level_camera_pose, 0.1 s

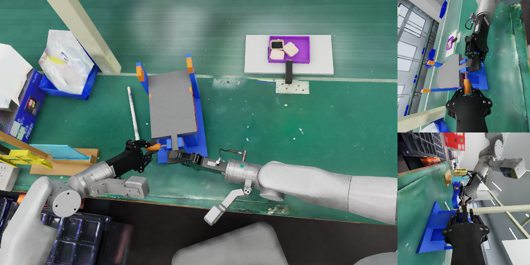R -145 737 213, -97 -1 26, 1 -100 0, 31. L -215 740 244, 63 51 59, 9 70 -70, 16. Camera 857, -11 93 35, 99 12 0
R464684303403499526501400500031 L446685311563551559509570430016

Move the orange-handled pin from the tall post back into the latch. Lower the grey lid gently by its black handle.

R464684303403499526501400500032 L449685311564550558508571430000
